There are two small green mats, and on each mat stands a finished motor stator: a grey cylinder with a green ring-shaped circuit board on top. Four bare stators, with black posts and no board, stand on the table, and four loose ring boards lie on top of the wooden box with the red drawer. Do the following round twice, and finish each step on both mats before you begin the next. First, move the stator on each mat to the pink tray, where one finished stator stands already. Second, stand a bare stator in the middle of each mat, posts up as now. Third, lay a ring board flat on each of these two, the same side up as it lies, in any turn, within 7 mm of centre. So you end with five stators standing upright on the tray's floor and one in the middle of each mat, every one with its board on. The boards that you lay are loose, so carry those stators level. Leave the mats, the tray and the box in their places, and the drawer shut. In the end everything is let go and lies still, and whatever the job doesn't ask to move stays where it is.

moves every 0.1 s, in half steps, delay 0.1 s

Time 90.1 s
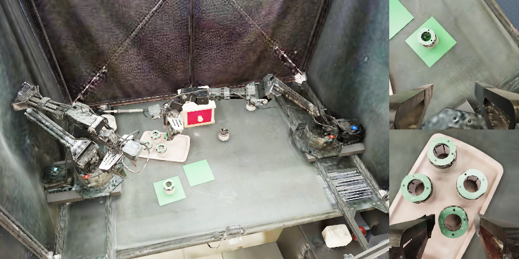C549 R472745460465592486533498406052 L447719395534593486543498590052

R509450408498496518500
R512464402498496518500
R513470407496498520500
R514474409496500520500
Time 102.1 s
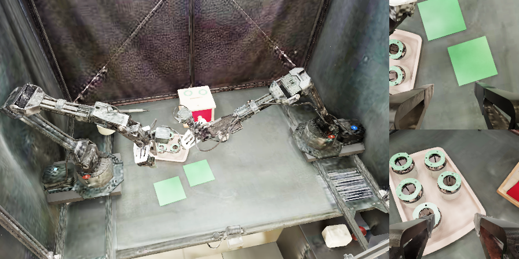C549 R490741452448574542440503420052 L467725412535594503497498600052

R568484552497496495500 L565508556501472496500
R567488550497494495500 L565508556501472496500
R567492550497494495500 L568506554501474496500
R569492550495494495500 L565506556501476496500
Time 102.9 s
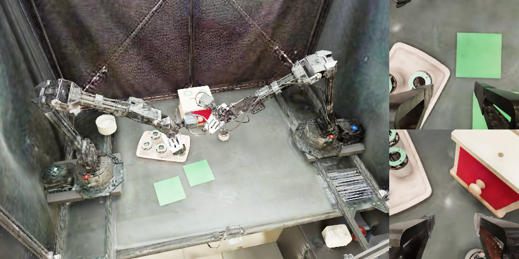C549 R514739468452580535446505416052 L490731431532594514466498594052

R571498549494496492500 L565502558501480496500
R571498549493500494500 L565502558501482494500
R571500547493500494500 L565500556503482495500
R569502546492500492500 L565500558503482495500
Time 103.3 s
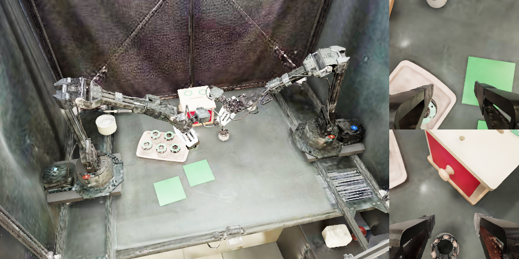C549 R527739477456584532448505415052 L501735440530594517455498589052

R569504548492500492500 L565498556501484496500
R571506547491502494500 L565496558501486496500
R571504547491504494500 L564494560501484494500
R569506546491506494500 L561496555501484494500
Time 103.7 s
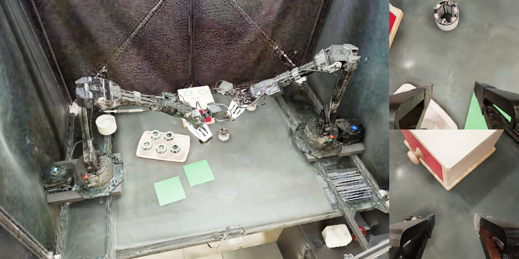C549 R539739485460587528450504414052 L512738450528594520447498585052

R571508547491506494500 L561496555503486495500
R570508545493508494500 L553496549503490497500
R569506546493510496500 L546494543503492497500
R570508545491510496500 L535492535501494494500
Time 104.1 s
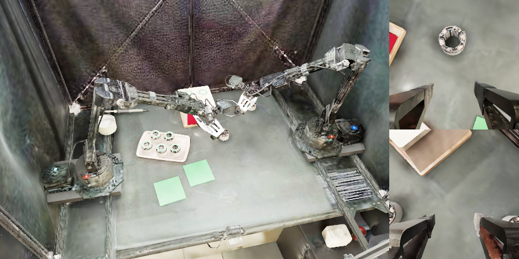C549 R552739493464590525448503415052 L522742458526594522441497581052

R571508547491512496500 L528490529501494494500
R572508545491516496500 L523486524503494495500
R566510542491516496500 L519486517503496495500
R543510528495512497500 L514478511503498495500
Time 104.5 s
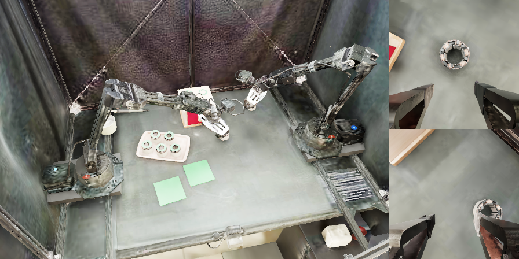C549 R564739501468592524443501418052 L527745462525594523439497579052

R538512523495510497500 L508480508503498495500
R534514520497508497500 L510478510504498493500
R531512517497508497500 L508476510502500492500
R525514516496508499500 L508476508502500492500
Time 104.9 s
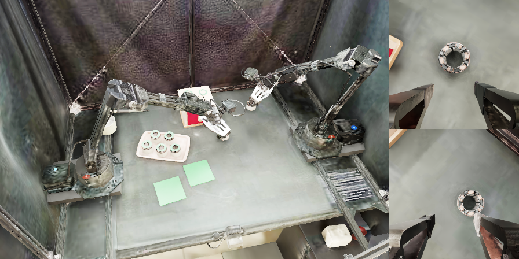C549 R570740506471593524438500421052 L528747463525594523438497578052

R524516512496506499500 L508476508503500495500
R518514512496506499500 L506476508503500495500
R514514509496506499500 L506474508503500495500
R512516509 L505480505503500495500
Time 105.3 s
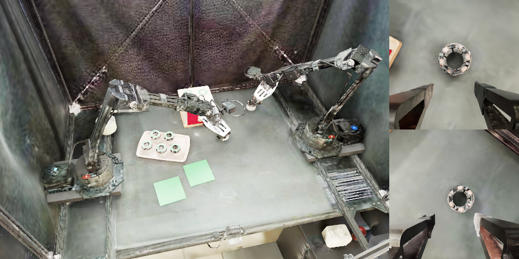C549 R574741508471593523436500423052 L528748463525594523438497578052

R511516507 L507476506504500493500
R511518507 L507472506504500493500
R511522505497504497500 L503472505501500494500
R509524504 L503472503
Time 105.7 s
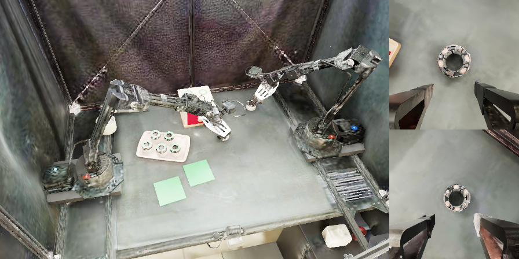C549 R575742509471593524435499424052 L528749463525594523438497578052

R508524502 L502474502
R506524501 L501474504
R506524501 L501474504
R506520501 L501474504
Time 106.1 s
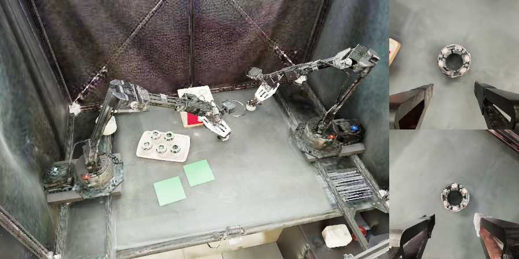C549 R575744509472593524435499424052 L528748463526594523438498578052

R506518499 L502480502
R506516499 L500490500
R504514499
R504512501
